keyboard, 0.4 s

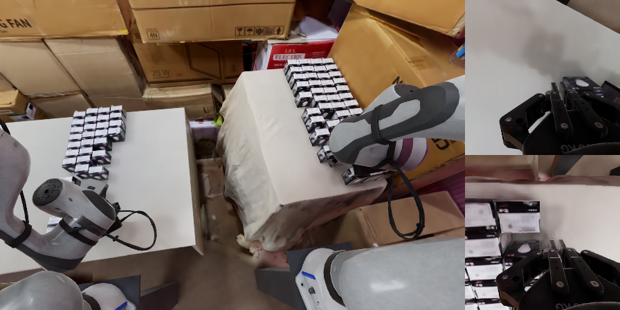R 385 667 314, 0 100 0, -98 0 -21, 10. L -388 870 157, 0 100 0, -85 0 -52, 9. Camera 914, 6 89 45, 100 -7 0

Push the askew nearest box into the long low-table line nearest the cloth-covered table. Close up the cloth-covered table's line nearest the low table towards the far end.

R> a10 w41 L> a10 r1 s20 e17
